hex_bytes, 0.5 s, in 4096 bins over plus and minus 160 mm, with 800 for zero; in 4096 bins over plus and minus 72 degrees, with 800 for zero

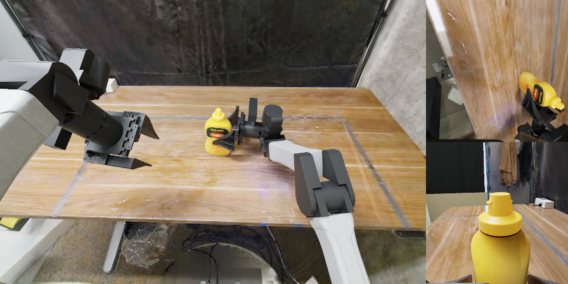R 9 541 551, -99 -1 16, 16 0 99, 74. L -142 356 316, 16 90 40, 18 -42 89, 62. Camera 622, -1 72 69, 100 1 0

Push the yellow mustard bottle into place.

7DF7F05567A27F680D0108008008008008008002B9
